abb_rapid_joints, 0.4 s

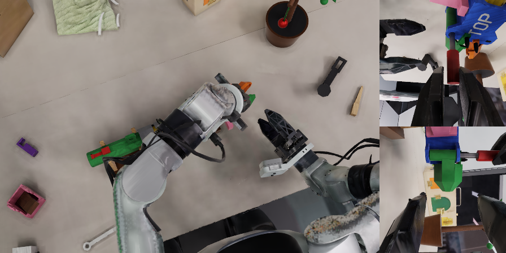R joints -33 -77 94 -20 -9 21 -63, 278 -180 91, 93 36 2, 0 -5 100, 50. L joints -104 10 -78 38 94 -59 17, 314 -130 151, 19 -53 -83, 94 33 1, 12. Camera 66 65 940, 28 -10 -96, -33 -94 0
T_ROB_R: MoveAbsJ [-33.3,-76.7,94.1,-19.7,-8.7,21.1,-62.6], vmax, fine, tool0;
T_ROB_R: g_MoveTo 50.2;
T_ROB_L: MoveAbsJ [-103.8,9.8,-77.6,37.8,93.9,-59.3,17.1], vmax, fine, tool0;
T_ROB_L: g_MoveTo 12.0;

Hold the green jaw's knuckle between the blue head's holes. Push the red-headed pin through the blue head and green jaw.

T_ROB_R: MoveAbsJ [-33.3,-76.9,94.2,-19.7,-8.8,21.0,-62.6], vmax, fine, tool0;
T_ROB_R: g_MoveTo 50.1;
T_ROB_L: MoveAbsJ [-102.2,9.6,-77.9,37.0,94.0,-58.3,15.4], vmax, fine, tool0;
T_ROB_L: g_MoveTo 8.4;
